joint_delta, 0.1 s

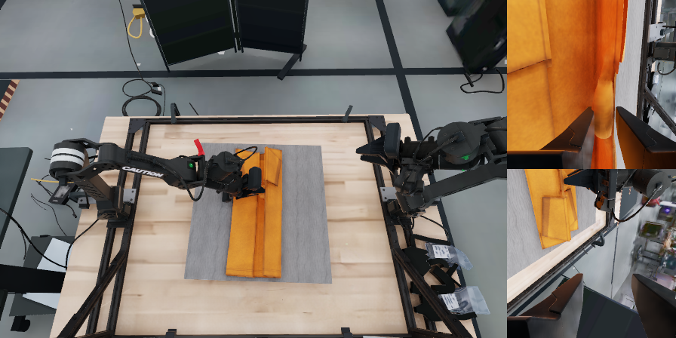R joints 10 47 73 -62 25 -82, 35 -235 364, 29 80 -53, 2 55 84, 33. L joints 7 97 52 9 7 -85, 31 -2 131, -2 -81 -59, -3 -59 81, 15. Camera -258 13 926, 42 0 -91, -1 -100 -1

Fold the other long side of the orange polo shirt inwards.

R494517506495492497501 L500497503498500500519
